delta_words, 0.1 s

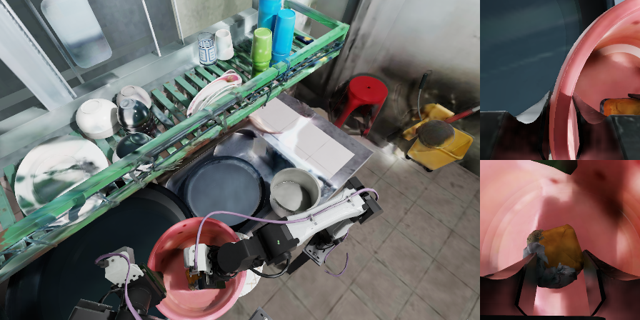R -109 714 95, -87 47 -14, -17 0 99, 48. L -221 696 82, -13 66 74, 90 -24 37, 20. Camera 966, 0 84 54, 100 0 0

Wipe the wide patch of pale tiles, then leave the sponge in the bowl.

R left 1 up 10 away 9 tipaway 1 cw 2 tipleft 2 close 6 L right 0 tipaway 0 close 20
